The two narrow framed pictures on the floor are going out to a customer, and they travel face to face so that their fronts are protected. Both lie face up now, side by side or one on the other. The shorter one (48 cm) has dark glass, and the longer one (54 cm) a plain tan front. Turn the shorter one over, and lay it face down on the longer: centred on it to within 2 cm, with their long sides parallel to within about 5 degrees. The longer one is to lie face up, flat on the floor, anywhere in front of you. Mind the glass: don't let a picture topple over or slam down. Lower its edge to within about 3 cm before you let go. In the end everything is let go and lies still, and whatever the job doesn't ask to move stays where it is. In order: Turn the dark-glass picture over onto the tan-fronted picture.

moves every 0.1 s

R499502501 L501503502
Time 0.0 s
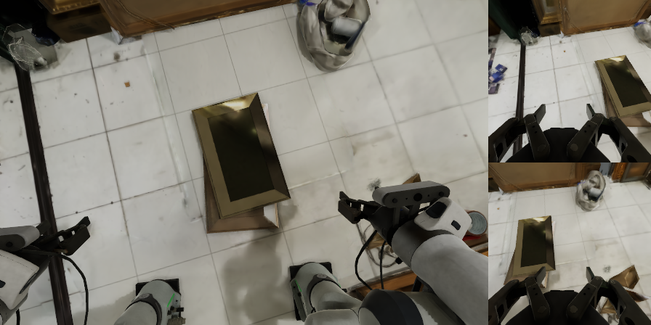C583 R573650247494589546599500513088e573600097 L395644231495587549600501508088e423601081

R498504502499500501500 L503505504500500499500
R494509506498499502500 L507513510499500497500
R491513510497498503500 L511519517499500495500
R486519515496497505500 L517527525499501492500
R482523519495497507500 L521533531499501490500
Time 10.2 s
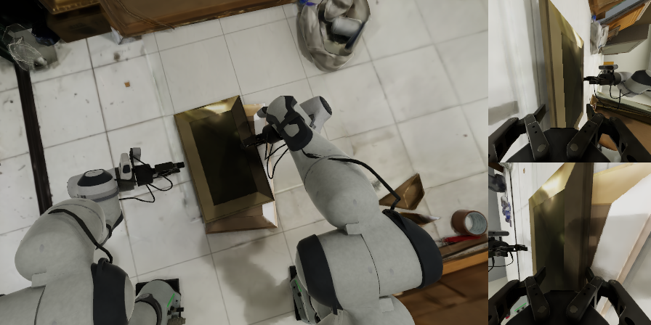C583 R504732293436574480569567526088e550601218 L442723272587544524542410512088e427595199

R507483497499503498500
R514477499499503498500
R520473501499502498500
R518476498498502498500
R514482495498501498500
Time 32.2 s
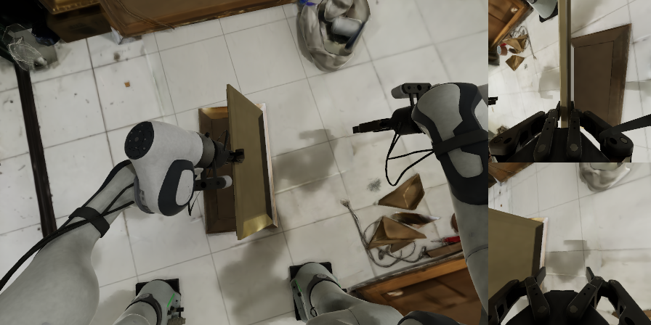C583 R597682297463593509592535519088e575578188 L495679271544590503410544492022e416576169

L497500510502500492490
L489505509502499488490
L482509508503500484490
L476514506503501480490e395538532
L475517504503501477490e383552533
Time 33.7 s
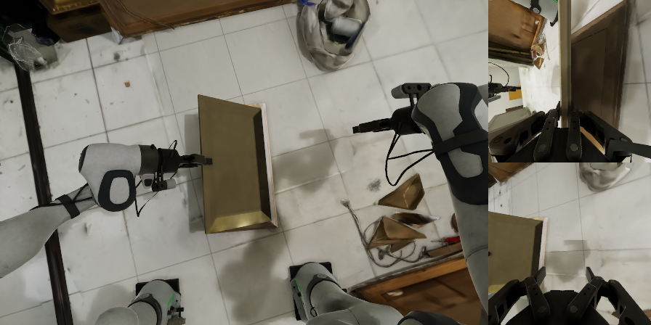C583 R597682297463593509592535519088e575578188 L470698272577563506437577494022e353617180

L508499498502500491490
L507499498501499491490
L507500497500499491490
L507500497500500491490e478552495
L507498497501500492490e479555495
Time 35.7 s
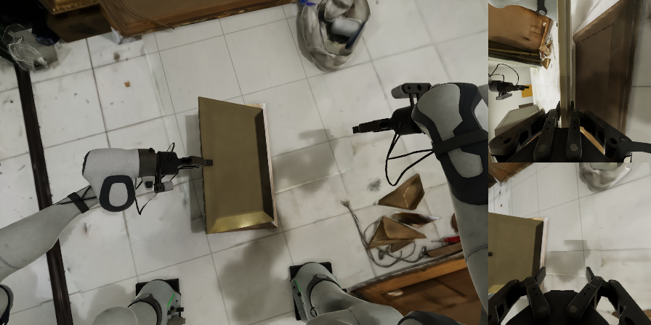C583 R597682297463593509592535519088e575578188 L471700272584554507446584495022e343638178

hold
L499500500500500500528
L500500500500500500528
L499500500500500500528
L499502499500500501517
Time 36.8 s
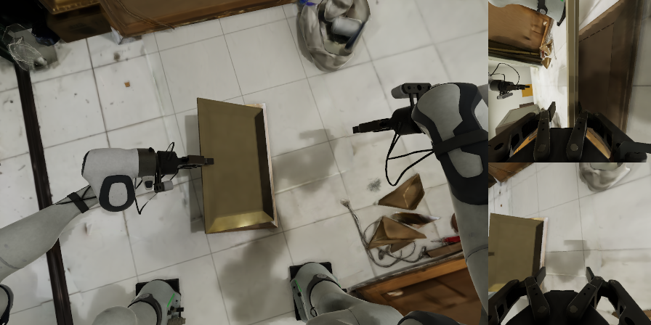C583 R597682297463593509592535519088e575578188 L471699272584554508446584495050e343638178

L499503498
L499502498
L497509498
L495516498
L490527498e494524496
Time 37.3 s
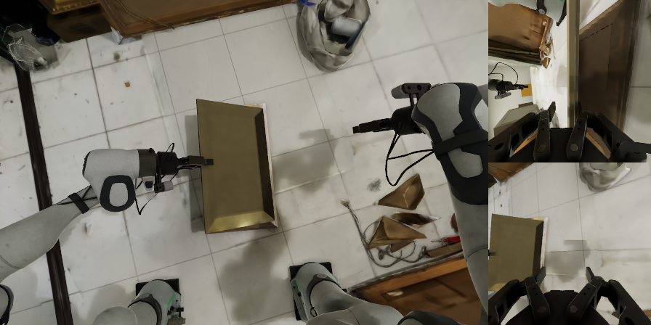C583 R597682297463593509592535519088e575578188 L470702272583555507446584494050e343639178

L486534498e492534493
L485537499
L487537500500500497500
L490537500500501496500e492555491
L492537500501502496500e493556491
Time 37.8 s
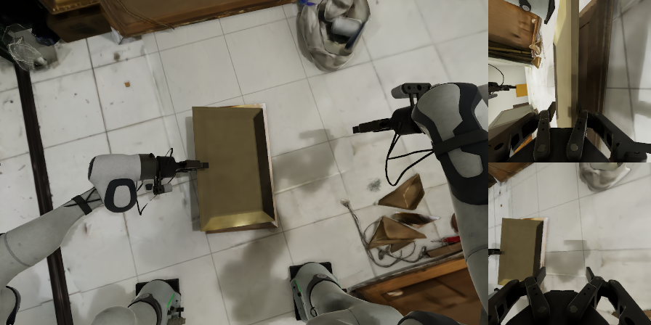C583 R597682297463593509592535519088e575578188 L463718271581558508442581494050e341646176

L495538501501502495500
L497537501501501495500
L500526501501502496500
L502518501501502497500
L503511501502502498500e500530495
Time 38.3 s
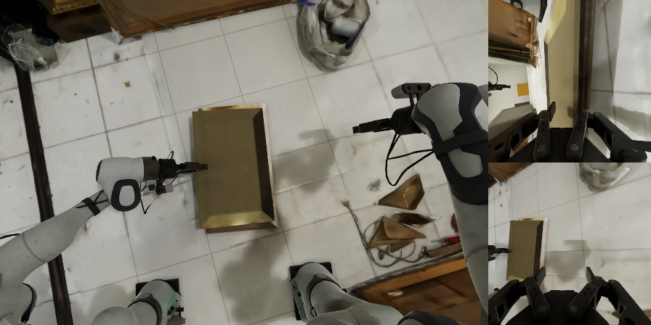C583 R597682297463593509592535519088e575578188 L461730271583556508445583493050e340657175

L500506500502502498500e499526493
L497503499
L490501498
L485501498
L487500497
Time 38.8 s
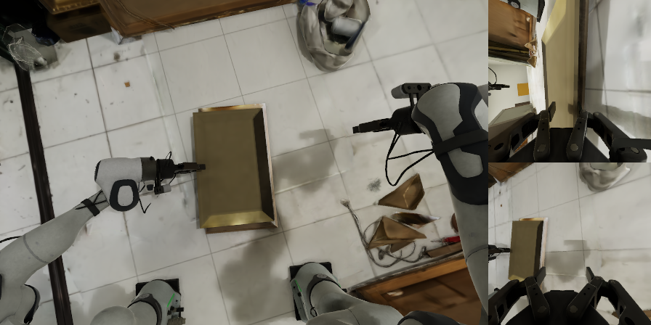C583 R597682297463593509592535519088e575578188 L458732271582556509445583493050e339660173

L488499497501503498500
L492497497501503498500
L494497497501503498500
L494498496500503498500e498519488
L496500495500503498500e499520489
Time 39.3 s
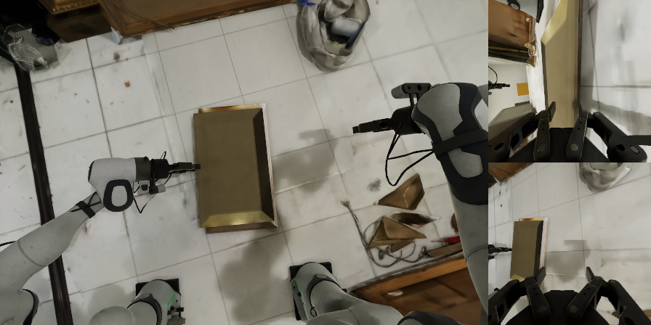C583 R597682297463593509592535519088e575578188 L453731271582556509444583493050e338660170

L495501495500503498500
L494502496501503498500
L495503496501503498500
L497503497501503499500
L499503497501503499500
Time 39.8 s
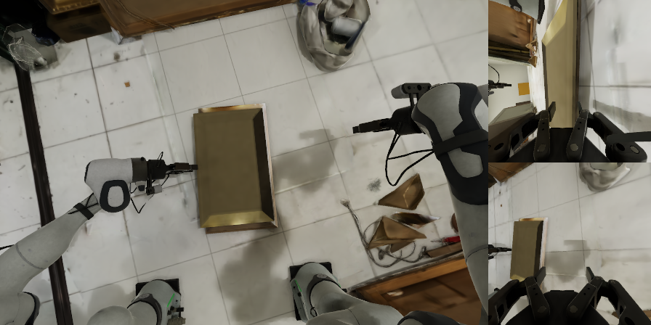C583 R597682297463593509592535519088e575578188 L451730271583555509445583493050e338662167

L501503497501503499500
L501504497501503499500
L501504497501503499500
L501503498
hold
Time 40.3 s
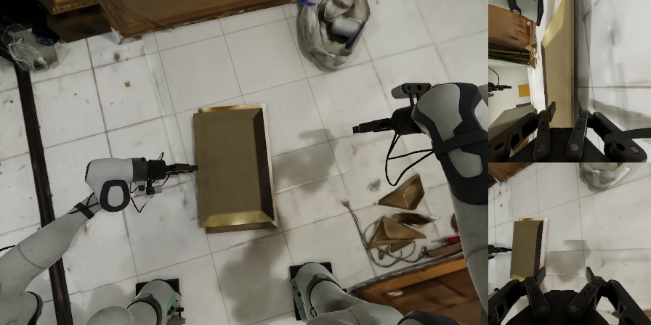C583 R597682297463593509592535519088e575578188 L451731270583555508445584495050e338664167

hold
hold
hold
hold
hold
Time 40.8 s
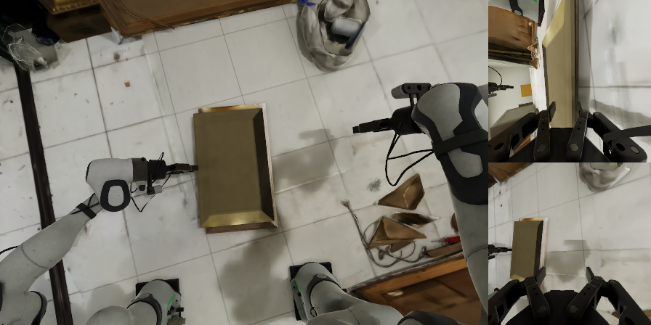C583 R597682297463593509592535519088e575578188 L452731270584553508447585495050e338667166

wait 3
L501501499
L503500499
L507499499
L512499499
L516499499
L519499500
L520499502
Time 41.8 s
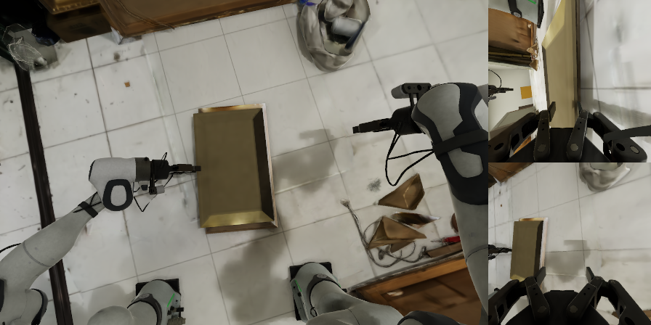C583 R597682297463593509592535519088e575578188 L455731270584554506446584497050e338667168

L521499503
L519499503498498501500
L518500502498498501500
L514500502498498501500
L510500502498497501500
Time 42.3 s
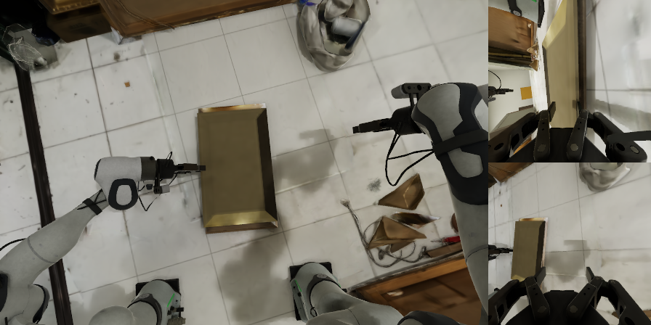C583 R597682297463593509592535519088e575578188 L459730270584554506446584498050e339667171

L507501502498497501500
L506501502498497501500
L501498501498497501500
L497495501498497501500
L490479499499498501506
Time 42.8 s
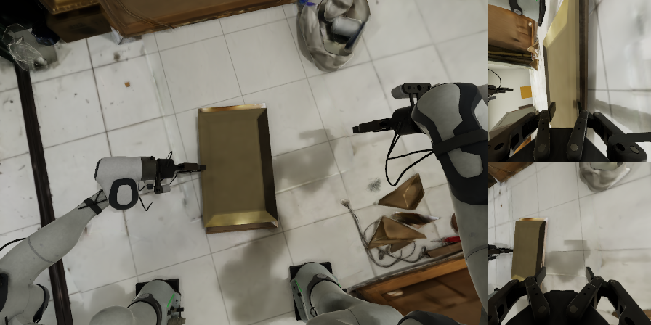C583 R597682297463593509592535519088e575578188 L460730271584554507447584497050e339666170

L483463498499498501506
L478444495498499501515
L476433490497500501510
L479439486497500502513
L483451485496500503505
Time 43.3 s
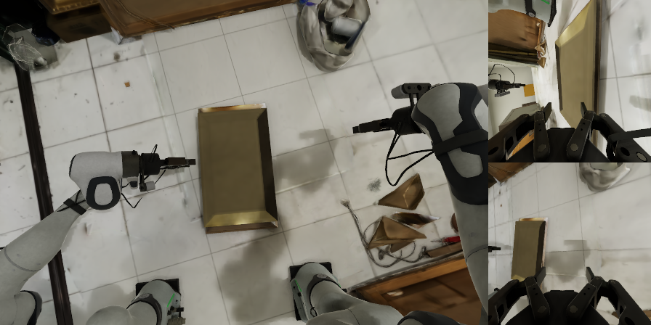C583 R597682297463593509592535519088e575578188 L453709273585552509448585498068e337662165

L491473485496500503500
L497489487496500502500
L500498489496500501500
L501499490496500500500
L500499492496500500500
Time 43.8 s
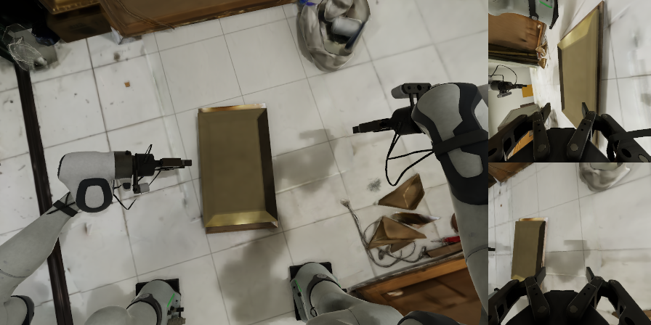C583 R597682297463593509592535519088e575578188 L452704271584554509446584498070e336657163

L499500492496500500500
L498501493
L497501495
L497502496
L498501498
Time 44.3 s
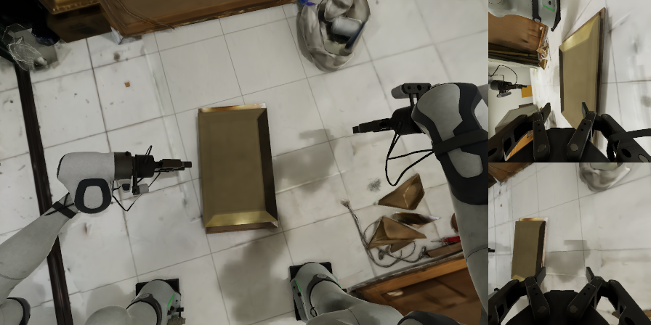C583 R597682297463593509592535519088e575578188 L451704270584554507446584495070e336655163

hold
hold
L501499502
L501499502
L501499502
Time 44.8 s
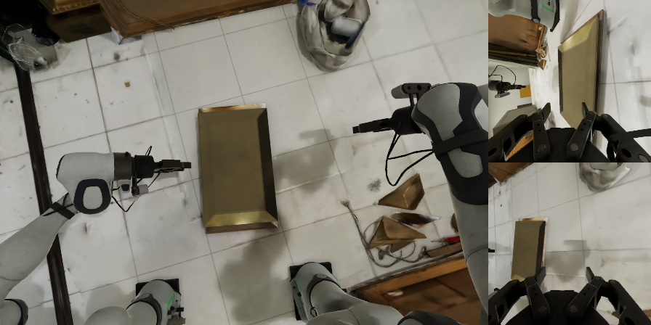C583 R597682297463593509592535519088e575578188 L451704269583555507445583495070e336654162

L501499502
L501499502
L501499502
L501499502
L501499502
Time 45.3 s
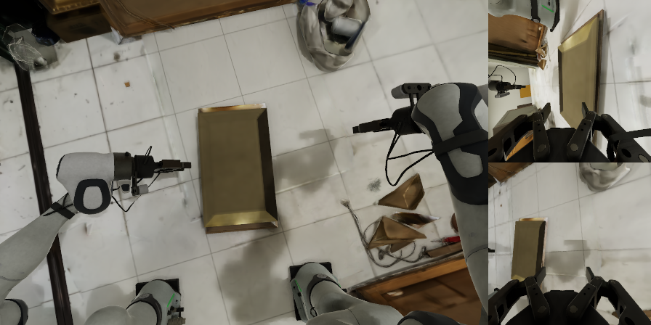C583 R597682297463593509592535519088e575578188 L451704269583555507445583495070e336654162

L501499502
L501499502
L501499502
L501499502
L501499502
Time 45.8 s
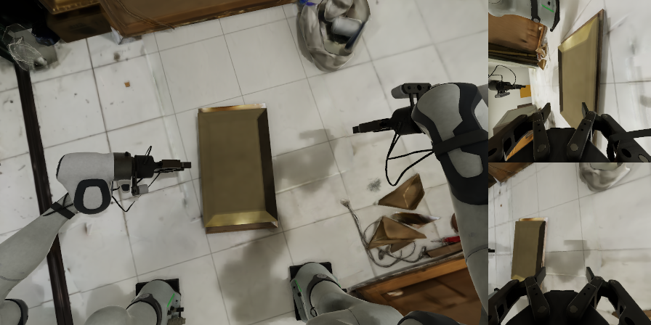C583 R597682297463593509592535519088e575578188 L451704269583555507445583495070e336654162

L501499502
L501499501
L501499501
done
